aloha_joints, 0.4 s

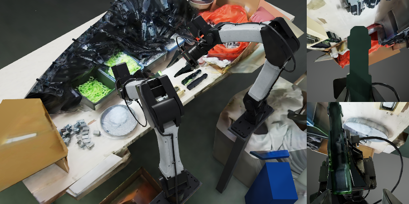R joints 0 85 53 -31 -55 101, 316 -91 152, 26 82 -51, -94 10 -31, 44. L joints -18 108 62 -4 56 -110, 360 -32 106, 9 -90 -43, 92 -9 39, 18. Camera -243 588 1083, 43 -44 -79, -70 -71 1
[-0.309, 1.887, 1.079, -0.064, 0.976, -1.921, 0.18, 0.002, 1.490, 0.932, -0.538, -0.956, 1.760, 0.45]

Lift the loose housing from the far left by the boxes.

[-0.326, 1.897, 1.094, -0.061, 1.014, -1.943, 0.06, -0.005, 1.455, 0.955, -0.528, -0.995, 1.772, 0.45]
